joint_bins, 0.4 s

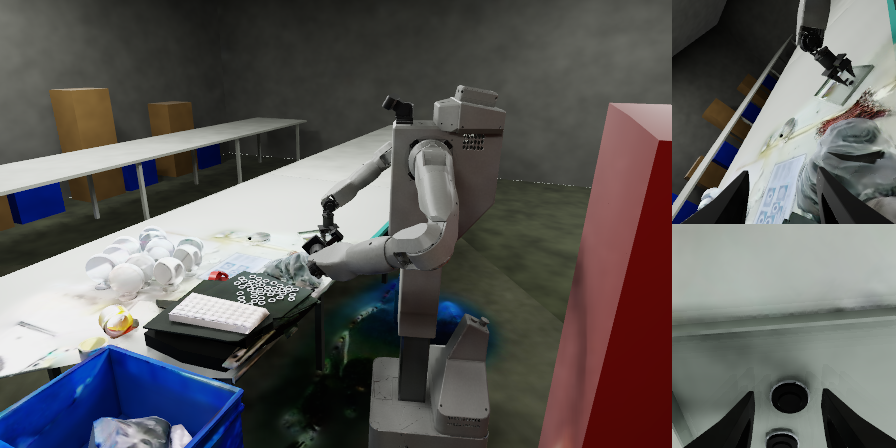R joints -50 -72 87 97 15 -5 58, 445 -424 26, -1 0 -100, 91 40 -1, 41. L joints 0 78 -34 -115 6 -48 8, 405 195 283, 20 -98 0, -63 -13 -77, 41. Torso joints -228. Base. Head -8 60. Camera 153 1704 911, 11 -93 -34, -99 -12 0

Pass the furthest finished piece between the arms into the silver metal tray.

116 118 119 138 124 132 146 121 128 128 128 128 128 128 128 121 128 128 128 128 128 128
